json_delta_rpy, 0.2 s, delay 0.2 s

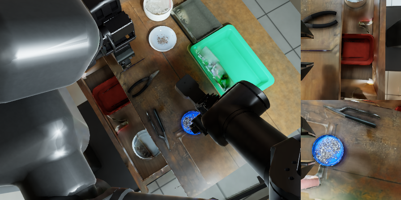R 334 -185 97, -2 8 -100, 98 18 0, 40. L 231 118 97, 1 0 -100, -3 100 0, 40. Camera 126 -227 961, 13 21 -97, 85 -52 0

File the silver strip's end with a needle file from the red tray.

{"done": true}
